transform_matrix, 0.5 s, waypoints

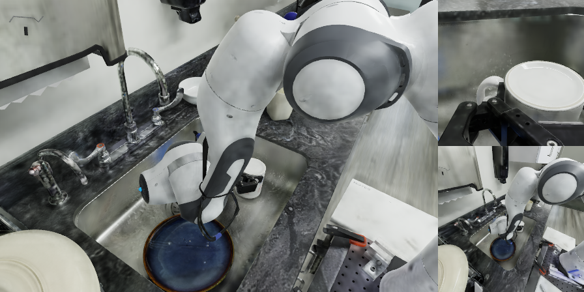R 465 -116 -59, -33 -89 -31, -94 33 6, 81. Camera 202 447 554, 43 -62 -65, -79 -60 5
matrix: -0.047 -0.943 -0.328 0.465 -0.308 0.326 -0.894 -0.116 0.950 0.059 -0.306 -0.059; gripper: 0.081

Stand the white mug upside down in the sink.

matrix: -0.079 -0.948 -0.309 0.479 -0.227 0.319 -0.920 -0.122 0.971 -0.003 -0.240 -0.038; gripper: 0.040
